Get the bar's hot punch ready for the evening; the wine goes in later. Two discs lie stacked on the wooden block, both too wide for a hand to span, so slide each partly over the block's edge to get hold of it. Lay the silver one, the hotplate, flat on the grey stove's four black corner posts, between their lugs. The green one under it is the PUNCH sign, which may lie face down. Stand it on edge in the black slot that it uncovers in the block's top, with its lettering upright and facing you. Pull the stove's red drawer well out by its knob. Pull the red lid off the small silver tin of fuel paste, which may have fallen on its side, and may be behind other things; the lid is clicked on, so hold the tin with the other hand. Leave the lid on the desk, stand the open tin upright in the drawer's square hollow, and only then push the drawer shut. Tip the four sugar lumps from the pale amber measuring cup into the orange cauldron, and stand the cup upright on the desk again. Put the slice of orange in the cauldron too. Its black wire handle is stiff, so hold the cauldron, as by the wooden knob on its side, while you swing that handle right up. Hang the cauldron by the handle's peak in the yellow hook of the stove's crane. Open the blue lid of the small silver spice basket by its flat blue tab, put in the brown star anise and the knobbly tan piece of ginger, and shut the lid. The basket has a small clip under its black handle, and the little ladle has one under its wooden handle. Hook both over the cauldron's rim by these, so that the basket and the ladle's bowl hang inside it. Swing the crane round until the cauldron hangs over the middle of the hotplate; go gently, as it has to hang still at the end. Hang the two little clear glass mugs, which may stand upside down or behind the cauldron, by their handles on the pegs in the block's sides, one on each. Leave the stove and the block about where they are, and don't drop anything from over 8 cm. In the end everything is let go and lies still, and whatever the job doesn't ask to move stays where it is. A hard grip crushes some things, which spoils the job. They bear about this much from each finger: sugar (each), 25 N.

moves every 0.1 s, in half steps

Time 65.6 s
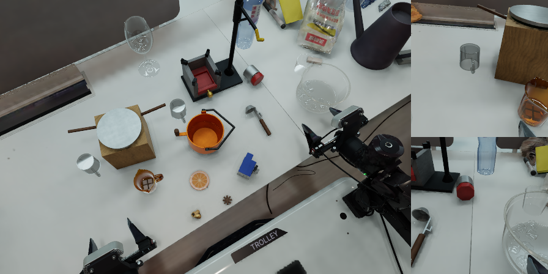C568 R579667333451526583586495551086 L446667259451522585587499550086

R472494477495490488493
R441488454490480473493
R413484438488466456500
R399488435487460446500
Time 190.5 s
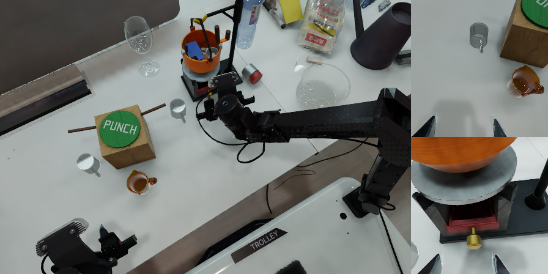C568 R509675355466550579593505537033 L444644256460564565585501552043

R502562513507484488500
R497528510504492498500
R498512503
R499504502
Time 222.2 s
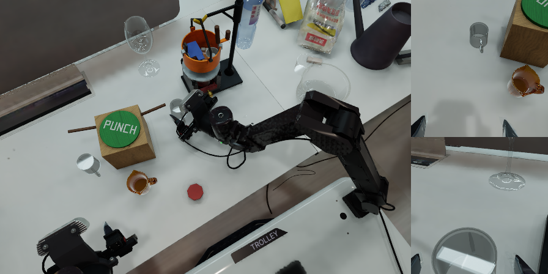C568 R481685350424525559561500579066 L444644257459564565585501552059

R492500509
R498498503500500500471
R498494503500500500471
R498494503502500501484
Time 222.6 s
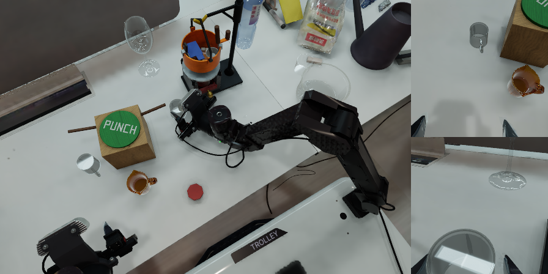C568 R480686351424526559561500579049 L444644257459564565585501552059

R500494504502500501489
R501494503501500503489
R499494502501500503489
R499494502
R499496502
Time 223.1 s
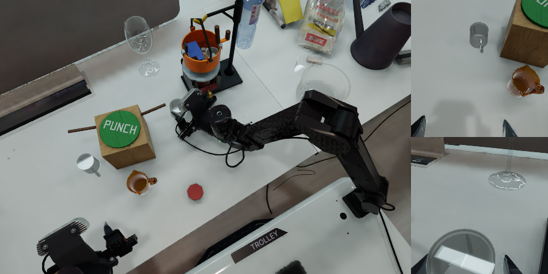C568 R480686351424526559561500579049 L444644257459564565585501552059

R499496502
R500496500
hold
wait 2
R500466500497502498490
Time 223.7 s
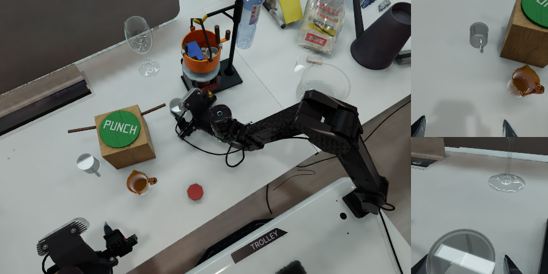C568 R480685351424526559561500579049 L444644257459564565585501552059

R500434500492502498490
R504410505465512493490
R509410508438522487490
R519430507424532479490
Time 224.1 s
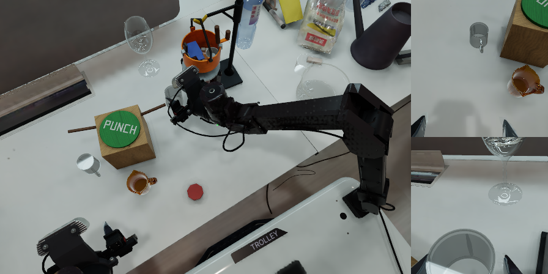C568 R478666353429541557567517572049 L444644257459564565585501552059

R528452504423538474490
R530492501434540471490
R527518497446538473490
R509544489466524478490
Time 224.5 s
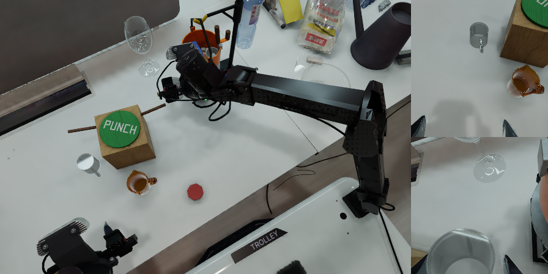C568 R480660353447569549583531547049 L444644257459564565585501552059

R488540484483512486490
R486518488494506494490
R498504496
R507498504
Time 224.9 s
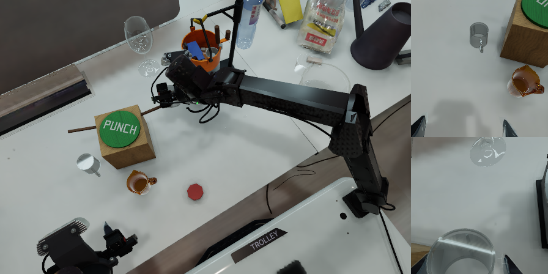C568 R477663351450573547585531543049 L444644257459564565585501552059

R508500507
R509504505
R507504504
R505502503
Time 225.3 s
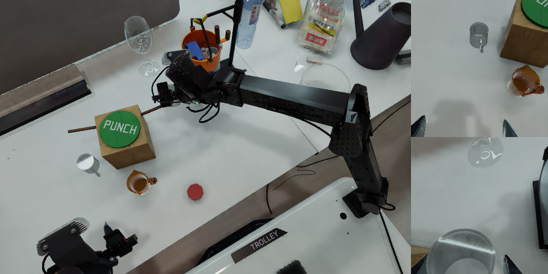C568 R478663351451573547586530542049 L444644257459564565585501552059

R503502502
hold
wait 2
R497502494501498503490
R491504488502496504490
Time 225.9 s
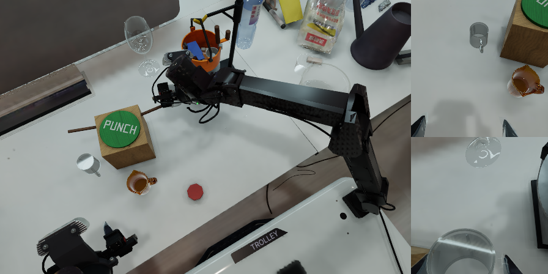C568 R478664351452573548586529542049 L444644257459564565585501552059

R493502489
R492492493
R497490498
R498490499
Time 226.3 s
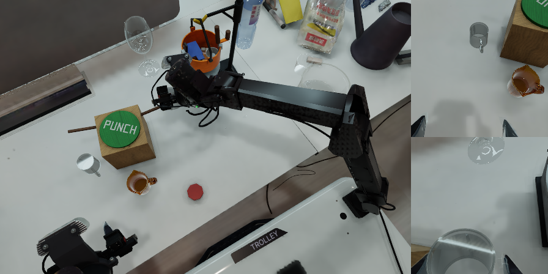C568 R477665350451573547585530543049 L444644257459564565585501552059

R498490499
R498490499
R499490497
R499494497
hold
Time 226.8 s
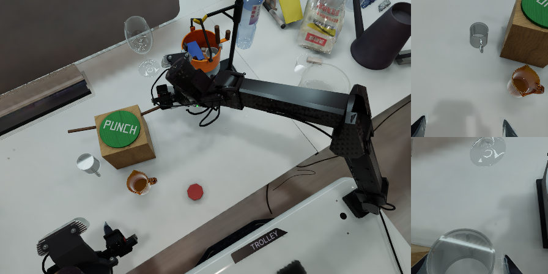C568 R477664350450572548585531543049 L444644257459564565585501552059

hold
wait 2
R492500498497498501490
R486502496497496501490
R481506493
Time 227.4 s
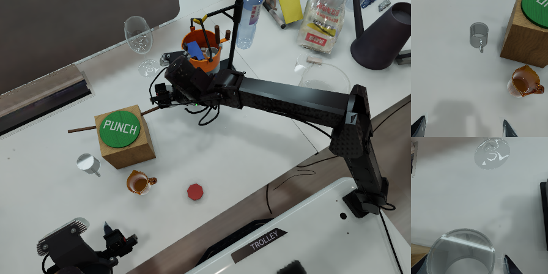C568 R476662350448571548584532544049 L444644257459564565585501552059

R480516491
R479520488
R478516490
R475516490
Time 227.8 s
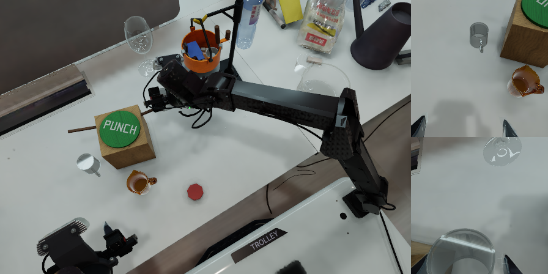C568 R471664348448572546583532546049 L444644257459564565585501552059

R471518490
R474522492
R481524493
R491518499
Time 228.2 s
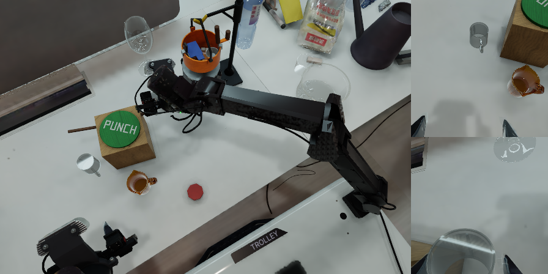C568 R466666346448572546583531546049 L444644257459564565585501552059

R499512502
R502508504
R502508504
R501508503
R501508503
R501508503
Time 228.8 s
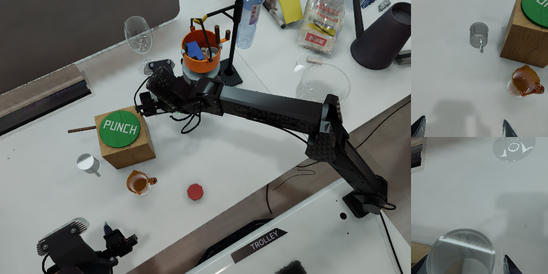C568 R466667346448572546584531545049 L444644257459564565585501552059

R502506501
hold
hold
hold
R500500500500500500514 L483522525506506501506
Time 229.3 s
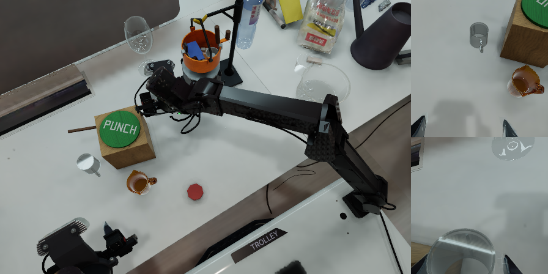C568 R466667347449572546584531545051 L443645257459564565585501552061

R500500500500500500506 L469546549514512504506
R500500500500500500508 L454572580522520506500
L444578601527524509500
L436576611531526514500
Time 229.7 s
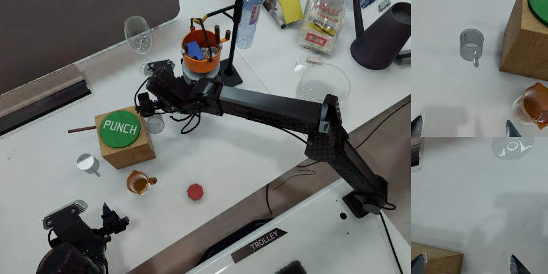C568 R466667347449572546584531545060 L434663271467558575590496544065

L436570611533526519500
R513484489 L440556604534524522500
R526466478 L444550597533522523500
R529452473 L457532574527518520500
